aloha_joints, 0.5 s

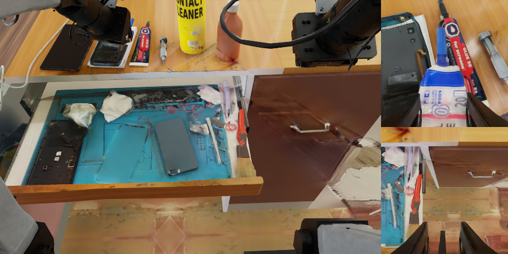R joints -2 65 70 -63 -1 -2, 274 -225 249, 53 0 -85, 0 -100 0, 28. L joints -10 102 82 -30 5 7, 469 122 177, 61 -19 -77, -32 -95 -2, 39. Camera -92 -30 545, 62 0 -79, -3 -100 -2
[-0.178, 1.779, 1.427, -0.529, 0.083, 0.119, 0.40, -0.031, 1.132, 1.224, -1.108, -0.015, -0.027, 0.29]

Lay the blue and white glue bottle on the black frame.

[-0.122, 1.891, 1.477, -0.445, -0.026, 0.011, 0.00, -0.031, 1.132, 1.224, -1.108, -0.015, -0.027, 0.29]
